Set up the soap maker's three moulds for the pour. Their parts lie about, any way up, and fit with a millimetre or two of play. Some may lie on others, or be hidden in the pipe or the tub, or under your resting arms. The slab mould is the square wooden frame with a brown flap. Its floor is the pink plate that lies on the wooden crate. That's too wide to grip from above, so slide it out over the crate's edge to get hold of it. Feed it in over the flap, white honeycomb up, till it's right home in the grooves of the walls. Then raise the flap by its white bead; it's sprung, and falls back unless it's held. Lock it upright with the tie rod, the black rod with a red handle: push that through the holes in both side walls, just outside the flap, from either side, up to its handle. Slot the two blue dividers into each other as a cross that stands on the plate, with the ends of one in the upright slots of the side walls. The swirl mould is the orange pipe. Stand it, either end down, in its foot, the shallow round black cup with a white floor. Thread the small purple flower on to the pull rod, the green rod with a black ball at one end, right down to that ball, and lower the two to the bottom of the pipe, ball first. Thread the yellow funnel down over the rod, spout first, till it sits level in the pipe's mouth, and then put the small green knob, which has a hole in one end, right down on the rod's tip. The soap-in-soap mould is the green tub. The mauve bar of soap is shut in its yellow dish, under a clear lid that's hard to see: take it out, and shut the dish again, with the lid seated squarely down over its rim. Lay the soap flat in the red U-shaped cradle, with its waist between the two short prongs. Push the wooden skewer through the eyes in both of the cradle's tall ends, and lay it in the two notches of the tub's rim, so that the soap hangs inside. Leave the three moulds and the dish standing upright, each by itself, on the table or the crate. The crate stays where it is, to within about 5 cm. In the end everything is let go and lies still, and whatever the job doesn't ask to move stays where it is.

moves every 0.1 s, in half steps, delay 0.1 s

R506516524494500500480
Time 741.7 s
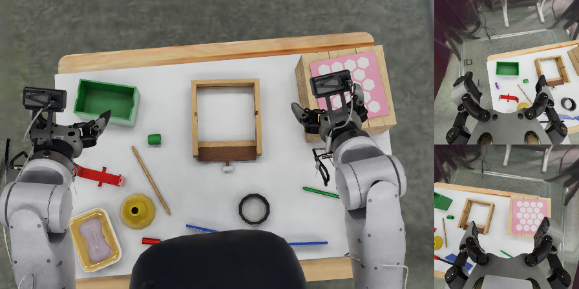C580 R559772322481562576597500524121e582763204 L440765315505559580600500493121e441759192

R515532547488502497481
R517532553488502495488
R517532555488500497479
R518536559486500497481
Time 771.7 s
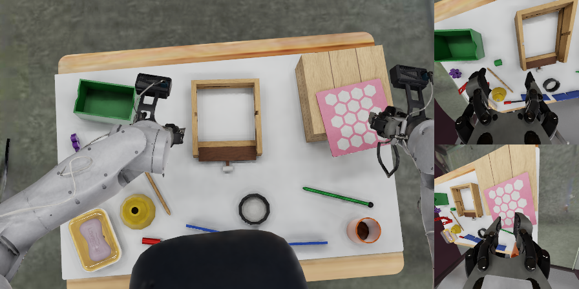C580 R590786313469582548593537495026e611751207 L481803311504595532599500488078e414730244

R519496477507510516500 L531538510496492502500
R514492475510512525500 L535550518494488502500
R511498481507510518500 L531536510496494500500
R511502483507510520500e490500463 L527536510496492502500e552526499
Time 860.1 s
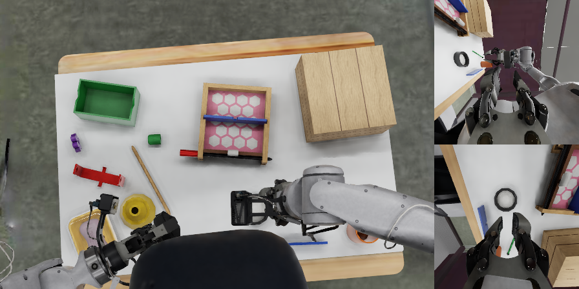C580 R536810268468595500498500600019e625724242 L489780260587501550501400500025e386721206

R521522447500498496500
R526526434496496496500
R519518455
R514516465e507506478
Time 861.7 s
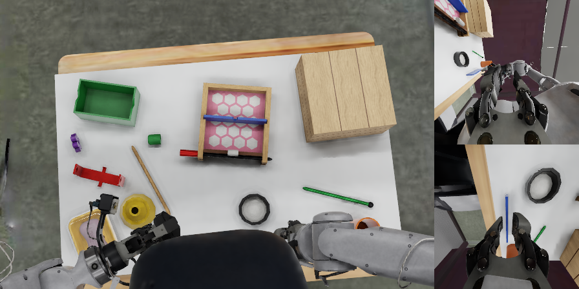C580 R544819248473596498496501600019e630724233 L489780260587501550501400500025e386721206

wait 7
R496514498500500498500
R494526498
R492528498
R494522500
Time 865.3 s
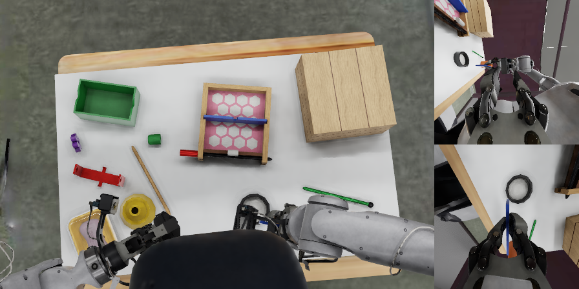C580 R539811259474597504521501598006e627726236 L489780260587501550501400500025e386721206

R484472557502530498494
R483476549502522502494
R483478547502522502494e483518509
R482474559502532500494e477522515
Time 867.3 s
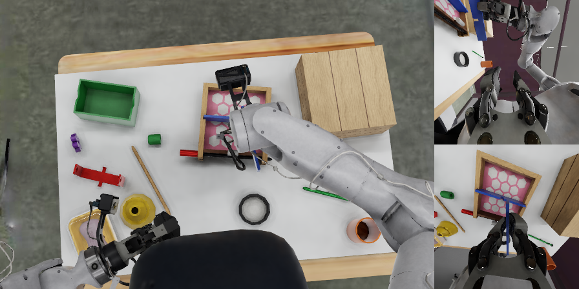C580 R522805318496597525598500518006e591738259 L489780260587501550501400500025e386721206

R481504543502522500494
R486506533500518500494
R488508533500518500494
R488506531502516502494
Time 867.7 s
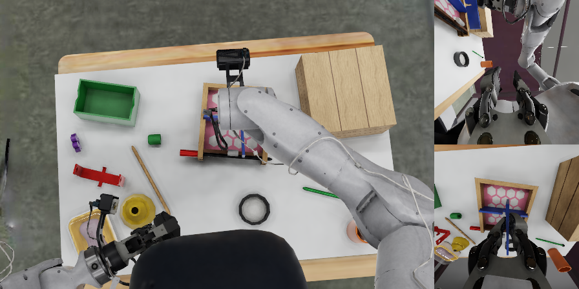C580 R520807325500597525600499504006e583739261 L489780260587501550501400500025e386721206

R488504525502512502494
R493504520500510500494
R495502514500506500494
R495502510e482510493
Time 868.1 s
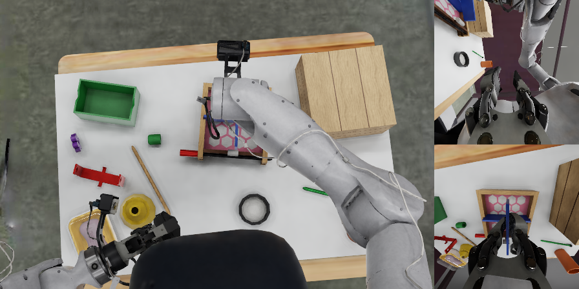C580 R519809329502597526600499496006e577739262 L489780260587501550501400500025e386721206

R496506506e485514489
R494516496498502502494
R496516498
R498510502
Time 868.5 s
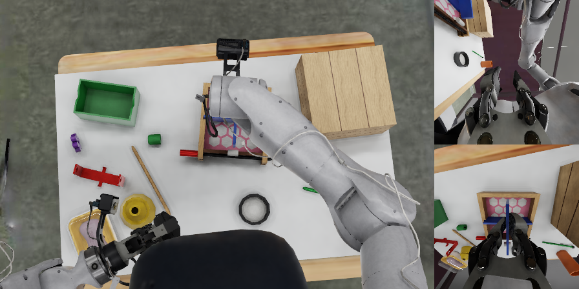C580 R518811330502597526600499495006e574741261 L489780260587501550501400500025e386721206

R498504502
hold
hold
hold
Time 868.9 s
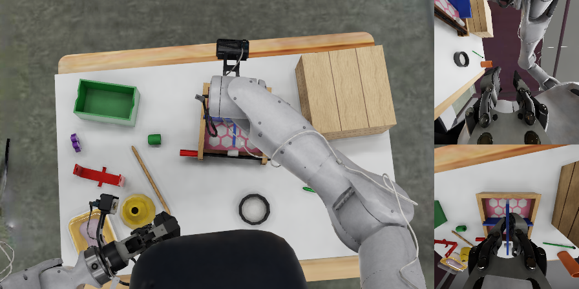C580 R518811330502597526600499495006e574741261 L489780260587501550501400500025e386721206

R500500498500502504494
R500502494500502506494
R502504494
R502504496500502502494
R500502498
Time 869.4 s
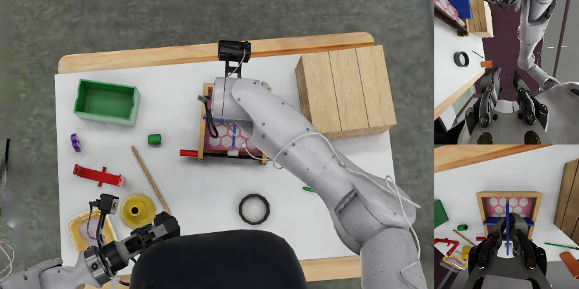C580 R518812329500597526600502494006e575742260 L489780260587501550501400500025e386721206

R500504500e493512488
Re493512490
R494504494
hold
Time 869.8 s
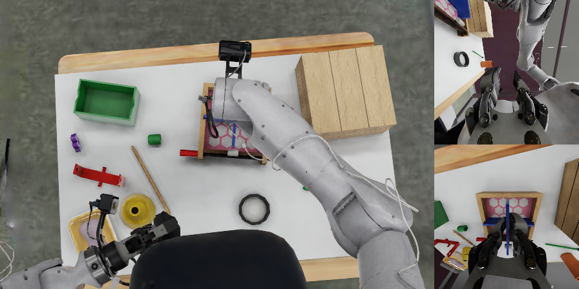C580 R518812330500597526600502493006e574743258 L489780260587501550501400500025e386721206

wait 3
R502504500
R502506500
R500510500
R500510500
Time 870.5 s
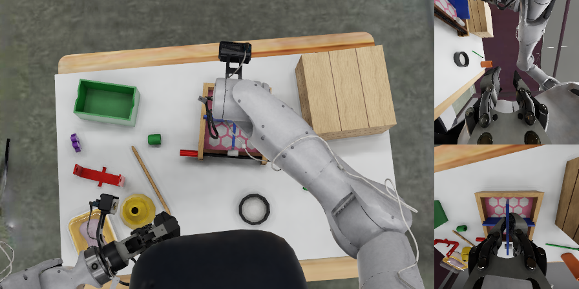C580 R518813329500597526600502493006e573744258 L489780260587501550501400500025e386721206

R500512500
R500512500e487514487
R498510500e485514485
R494510494
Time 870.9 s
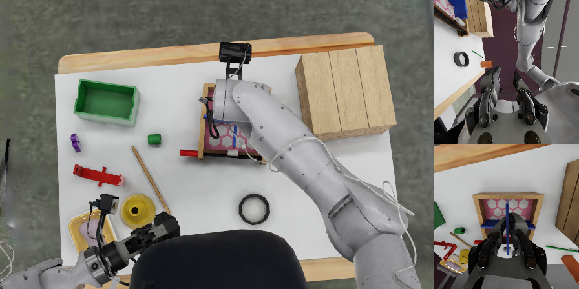C580 R518815330500596526600502493006e572745257 L489780260587501550501400500025e386721206

R498508498
R500508500
R500508500
R498508500
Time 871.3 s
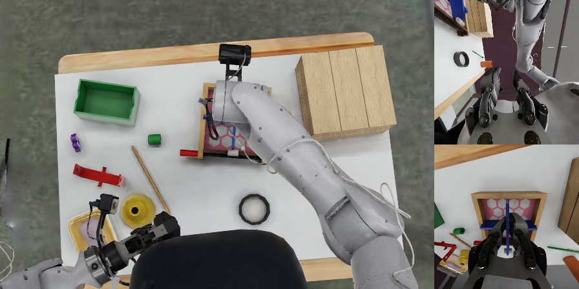C580 R518817329500597526600502493006e571746255 L489780260587501550501400500025e386721206

R500508500e489510489
R500508500e487512487
R496512496
R496512498
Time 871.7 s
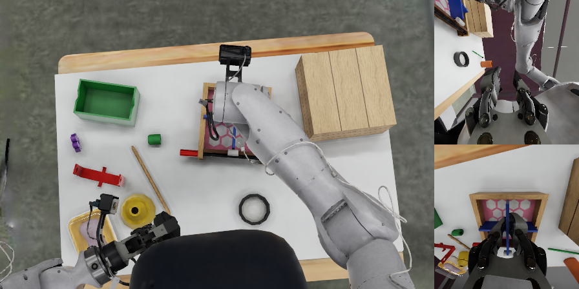C580 R518819329500597526600502493006e569747254 L489780260587501550501400500025e386721206

R498510500
R500510500
R500512500
R500510500e487508489
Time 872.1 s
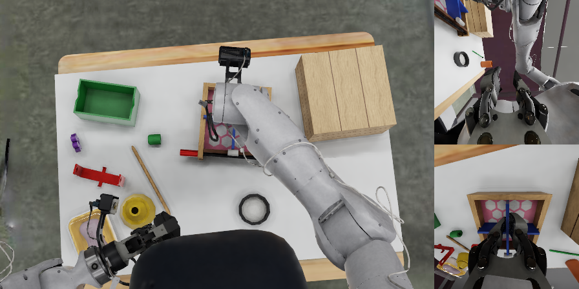C580 R518821329500597526600502493006e568748253 L489780260587501550501400500025e386721206

R498508500e487510487
R494510496
R498506498
hold
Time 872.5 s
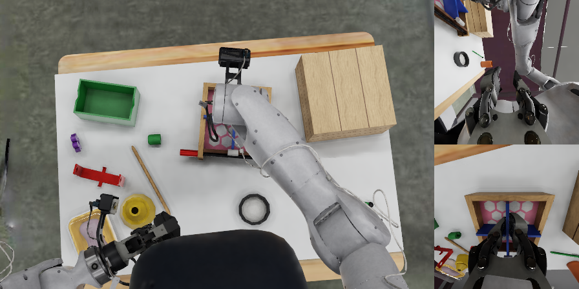C580 R518822329500597526600502493006e566749252 L489780260587501550501400500025e386721206

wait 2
R500500498500500500514
R502500498500500500514
R504470496502498500511 L490500505502502506500
R506440496 L481498513505504512500
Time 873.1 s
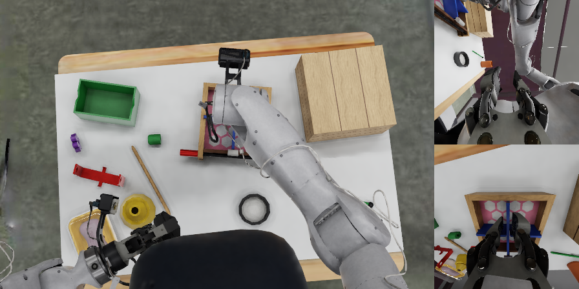C580 R518821329499597526600502493018e567749252 L489780260587501549502400500025e386720206

R506426500504494500500 L475494518507504514500
R521432491506486500500 L477494517507504514500
R535438478508480501500e566510478 L477496513507506516500
R542448469508478501500e574510471 L477494513509506517500
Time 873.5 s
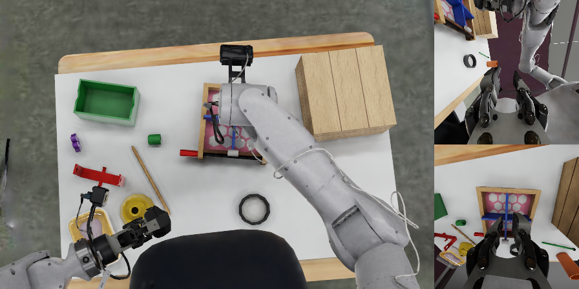C580 R520808326497596527600503501019e576749251 L484780262588509547512401496025e384716206

R545458461506478502500 L475494514509504517500
R551464457508478501500 L477494513507504514500
R553468455506480500500 L477494513507506514500
R534480472504488500500 L487496509505504510500
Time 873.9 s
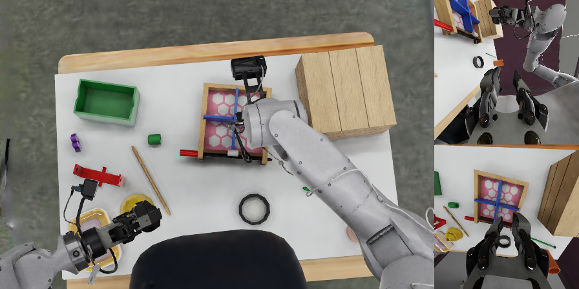C580 R529800318491595531598504517019e591750245 L480779265588516544523403490025e381710205

R536490472504490500506e561482482 L485496511505502510500
R543494457504486502506e578476471 L481496511505504512500
R561494452506486498500 L475496514507506514500
R540498468502492498500 L485496509505504508500
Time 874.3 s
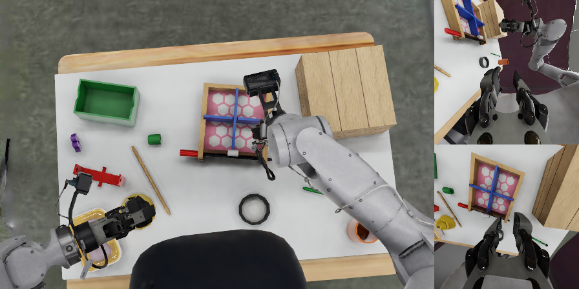C580 R536797310486594532596505526024e603747240 L476779267588522542531406486025e380707204

R536500468502492500515 L485496509505502510500
R543498459504488502515e567466462 L481496509505504514500
R557500448504486500509e577454455 L477494513507506514500
R542500469502492496500 L487496509505504508500
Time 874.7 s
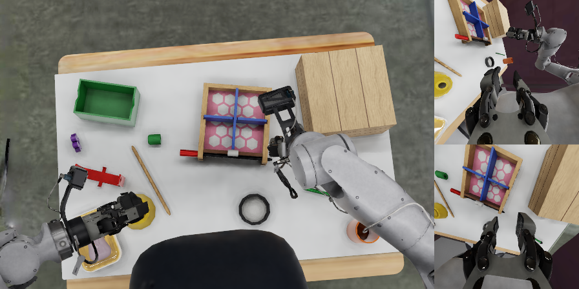C580 R544797303482593533594506534038e615743232 L473779268587529540538409482025e379704204

R538502468502492498516 L485496509505502510500
R543498459504488500516 L481498511507504514500
R560502446504488498510 L477494515507504514500
R538500466502492498500 L485496509503502508500
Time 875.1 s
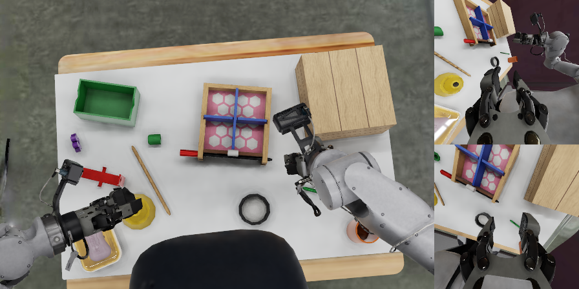C580 R552797295479592534591506541054e625735224 L470779270585534539545414477025e379701203

R538502464500492498516 L496496504
R543498457504488502515
R560502446504486498509
R540502464500492496500
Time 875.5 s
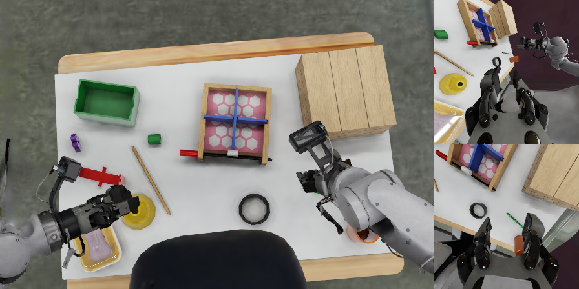C580 R560797287475591534587506548069e634724217 L469778271585536539547415476025e379700203

R540502464500490496511
R543500457504486500511
R560504444502486498506
R562510440502484496500
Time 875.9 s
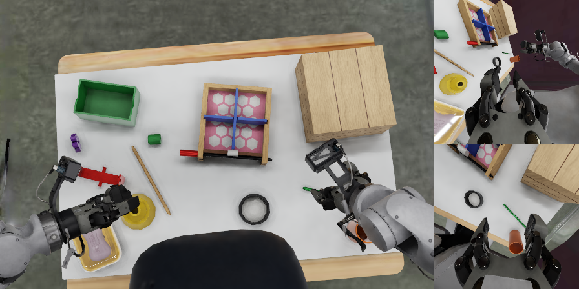C580 R567797280471589535584506555080e640705216 L468778271585536539547415476025e379700203

R564516440502480494500
R562522436500480496500
R560528442502480498500
R558534446502480498500
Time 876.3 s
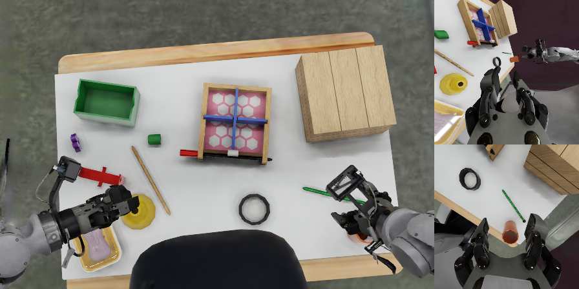C580 R578799269466588534575504566080e640683222 L468778271585536539547415476025e379700203

R551534451502482498500
R534524468500488498500
R526522476500490498500
R521522479504488500500
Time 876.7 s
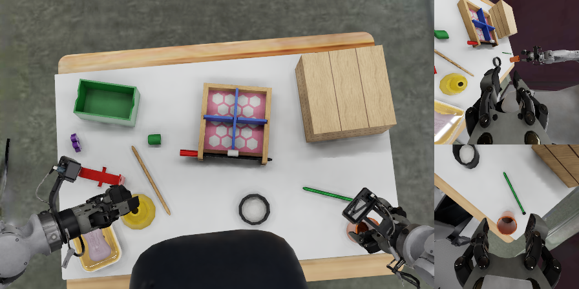C580 R586805261463587531567502574080e639679223 L468778271585536539547415476025e379700203

R519524477502490500500
R515520481500492500500
R511516485500494502500
R511514489500496502500
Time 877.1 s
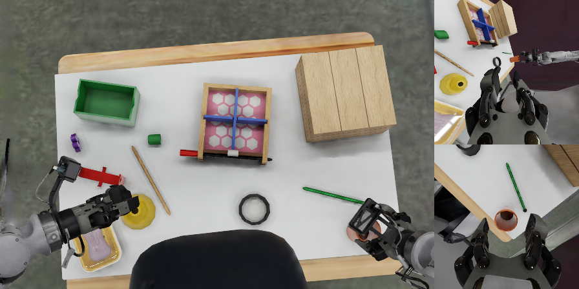C580 R590809258460587530561501579080e640681223 L468778271585536539547415476025e379700203

R509512489500496500500
R507510490502496500500
R507508490502496500500
R507510490500496500500
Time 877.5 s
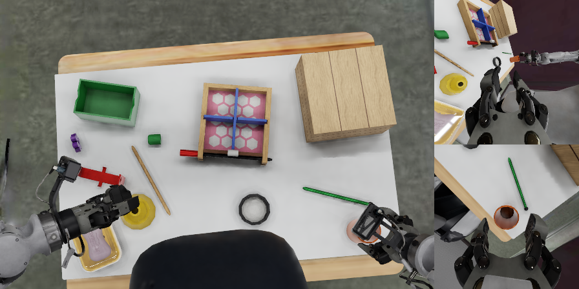C580 R591811256459586530559500581080e640683223 L468778271585536539547415476025e379700203

R504506492
R502502496
hold
hold
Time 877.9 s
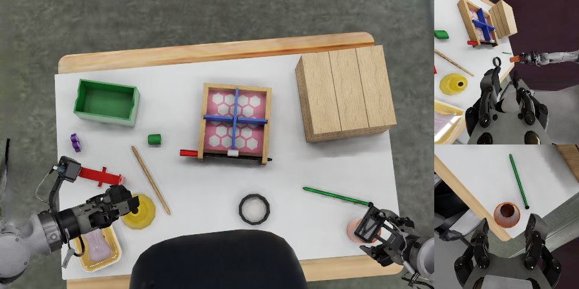C580 R592812255459586529558500582080e640684222 L468778271585536539547415476025e379700203

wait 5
R496514504500492500500
R492524505500488500500
R491526509502490500500
R492520507502492500500
R494514508
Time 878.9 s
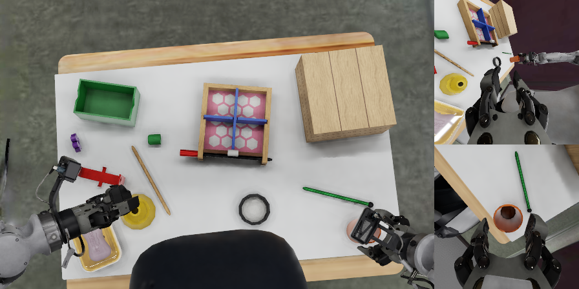C580 R591817255456586525550500586080e641689220 L468778271585536539547415476025e379700203

R494512508
R496512506500498500500
R496512506
R496512508
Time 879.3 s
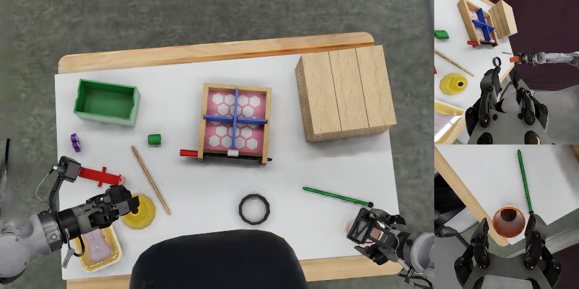C580 R590819255456586524549500587080e641693218 L468778271585536539547415476025e379700203

R495510510
R498504508502500500464
R499500508502500500464
R500500506502502500477
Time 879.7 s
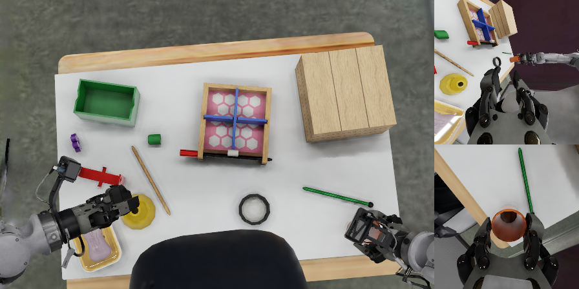C580 R589821256456586524549500587064e641695217 L468778271585536539547415476025e379700203

R500500506502502500484
R500500506500500500484
R500500504500500500484
hold
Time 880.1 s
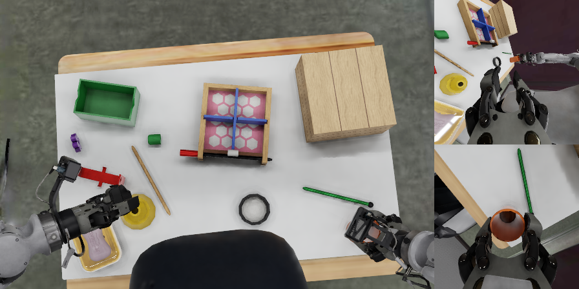C580 R589821256456586525549500587061e641695217 L468778271585536539547415476025e379700203

hold
hold
hold
R500484504 L481510521503510512514
R500468506 L459520542506518524514
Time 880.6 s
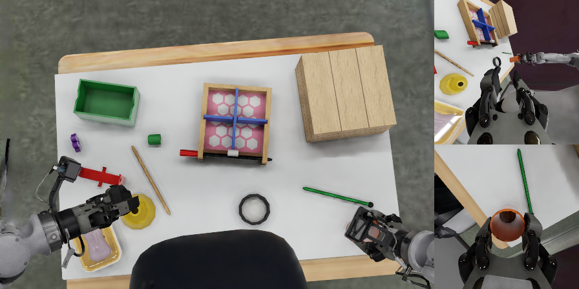C580 R589820257456586525550500587061e641694218 L467779271585539536549417474030e379700203

R500474502 L467512542507510518508
R494462502 L470512538507512518508
R484442503 L461522542506520524507
R488456503 L469510540507510516500
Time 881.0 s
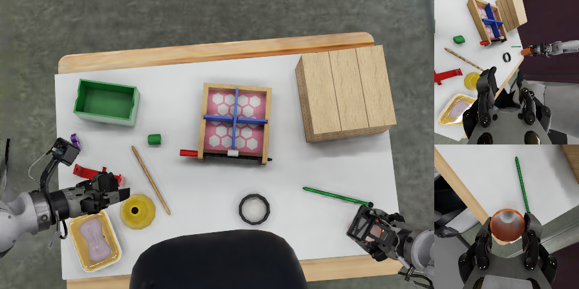C580 R588813257456586525550500587061e641688220 L461783278582550529557426466042e379701206

R468480504502500502490 L474510536505512516500
R441490506 L466524536504520524500
R449490507 L474512536507512516500
R447490511504500506490 L476514533505512516500
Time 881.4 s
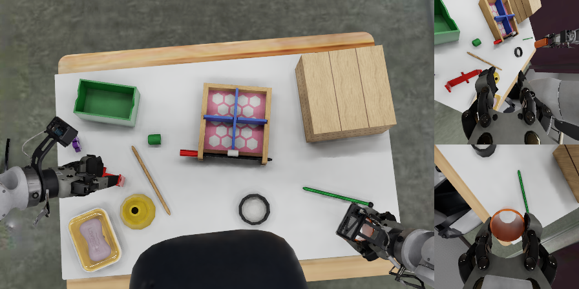C580 R581809257456586525550500586061e640686221 L454786285577560523563436456045e380703211

R437494510 L468526532504520524500
R447494509 L478514531505512514500
R445494513502502506490 L480516529505512514500
R437496512 L470530528504520524500
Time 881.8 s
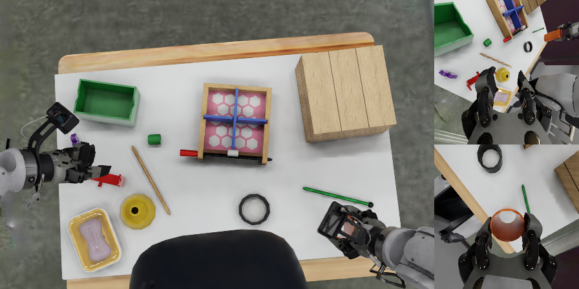C580 R572809258455585526550500586061e641692219 L449790290570569517566446448045e382705216

R447492511 L481516523505514516500
R447494515 L483518523505514514500
R437500516 L470532524505520522500
R445494513504500506490 L483522519503512516500
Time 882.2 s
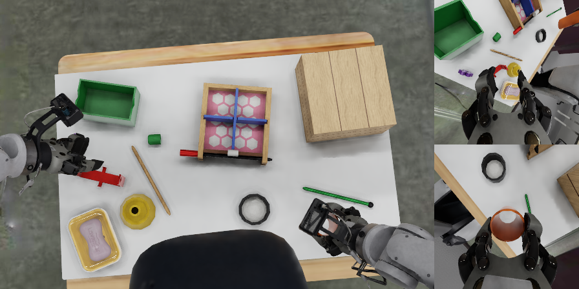C580 R562809260455586526551500586061e641702215 L443795294561579511566458437045e384707221

R445494517504500506490 L485522517503514516500
R439504518500498500490 L475534518502522524500
R449498515 L485522517501514516500
R447500517 L485524515503514516500
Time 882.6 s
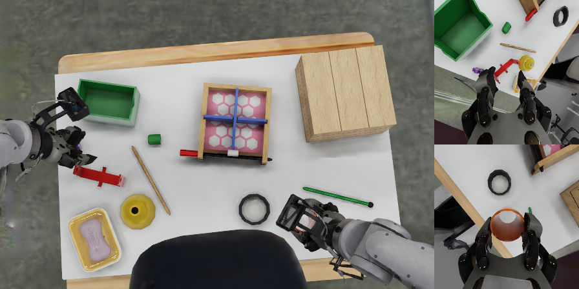C580 R552809262454585526550501587061e638716211 L439801298550586506563469429045e387709228

R439508518500498498490 L475536516502520524500
R449502515 L487524511501514514500
R447500519500498502490 L489526511503514514500
R441510520 L477540513502520524500
